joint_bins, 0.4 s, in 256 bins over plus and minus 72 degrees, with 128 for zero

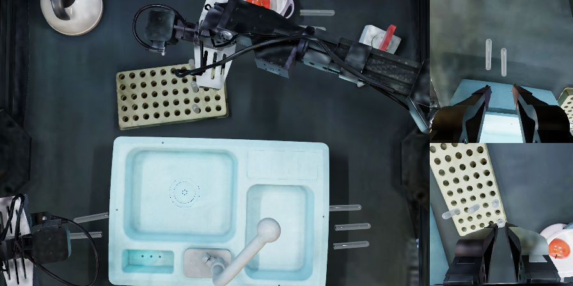R joints -24 27 -13 3 64 -16, 195 18 104, 4 19 -98, 99 -13 2, 9. L joints -49 -27 54 20 54 -71, -129 281 114, 4 -33 -94, 99 17 -2, 25. Camera 3 1 875, 4 0 -100, 1 -100 0

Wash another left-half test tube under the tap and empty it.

128 128 128 128 128 128 0 127 128 128 128 129 127 107
